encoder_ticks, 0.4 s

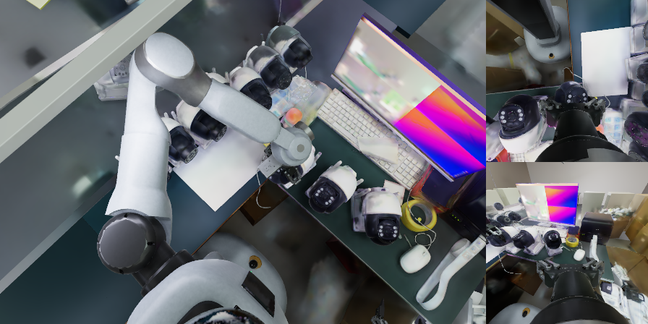R joints -120 74 71 136 20 -32 -37, 302 -337 224, 80 21 -57, 26 -97 0, 102. L joints 152 46 -86 -109 24 -23 57, 393 157 119, 4 -1 -100, 11 99 0, 100. Camera 117 67 1182, 19 18 -96, 68 -73 0
679,2887,2859,3595,2276,1679,1621,102,3781,2570,1069,807,2317,1791,2697,100

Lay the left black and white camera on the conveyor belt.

679,2887,2859,3595,2276,1679,1621,102,3769,2567,1066,799,2304,1787,2706,59
